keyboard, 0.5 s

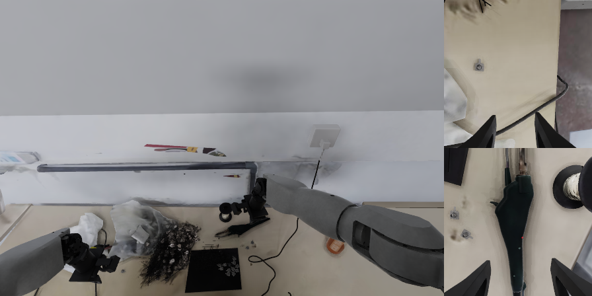R 111 839 512, -24 97 -1, -33 -7 94, 55. L -427 835 281, 15 99 -6, -5 -6 -100, 36. Base. Camera 926, 0 66 75, 100 1 0

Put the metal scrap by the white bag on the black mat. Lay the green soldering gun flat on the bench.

R> x1 L> d12 r2 w14 i4 e20 j5 x1
